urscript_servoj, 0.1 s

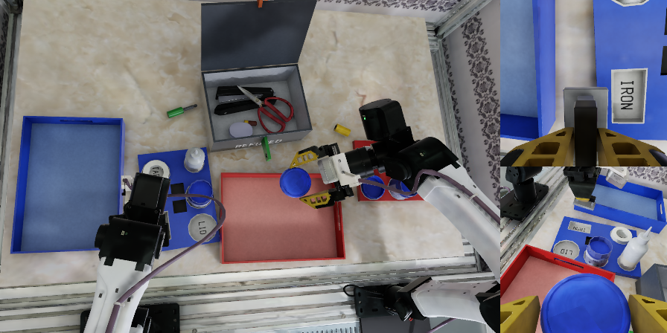R joints 24 96 73 -46 -62 -73, 263 -26 202, -19 87 -45, 95 27 12, 59. L joints -11 67 45 -61 -7 -15, 196 282 90, 15 11 -98, 5 -99 -10, 13. Camera 153 202 860, 20 -19 -96, -5 -98 19
servoj([0.4127, 1.6673, 1.2808, -0.7971, -1.0832, -1.2770]) # right
rq_move(94) # right
servoj([-0.1857, 1.1696, 0.7939, -1.0703, -0.1288, -0.2569]) # left
rq_move(220) # left

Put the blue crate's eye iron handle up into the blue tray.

rq_move(203) # right
servoj([-0.3784, 1.2719, 0.8517, -1.1140, -0.2173, -0.5051]) # left
rq_move(255) # left
